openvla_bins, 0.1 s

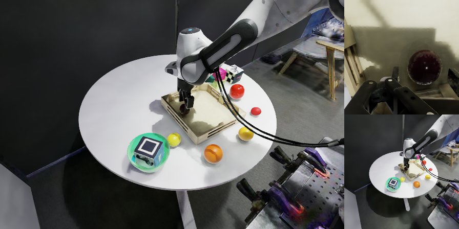R 58 -44 859, -1 71 71, 31 67 -67, 73. Camera 622, 1 -71 -70

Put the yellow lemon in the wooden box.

124 133 110 128 128 128 212
